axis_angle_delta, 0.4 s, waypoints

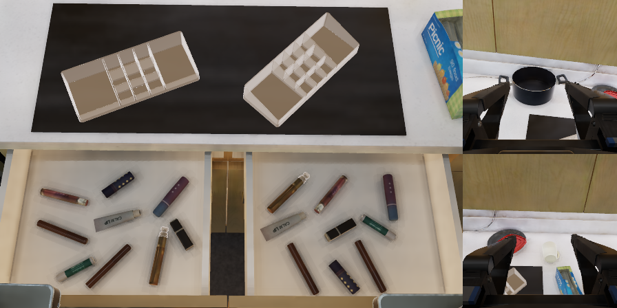R 296 -296 439, 100 -2 -4, -2 -100 7, 66. L 293 309 431, 100 6 -4, 6 -99 9, 66. Camera -13 -8 810, 39 -1 -92, 1 -100 2

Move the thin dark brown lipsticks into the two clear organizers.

right position: -0.2 1.4 -14.9; rotation: -0.17 0.98 0.13 26.2
left position: -0.1 2.3 -14.8; rotation: -0.55 0.78 0.28 30.0
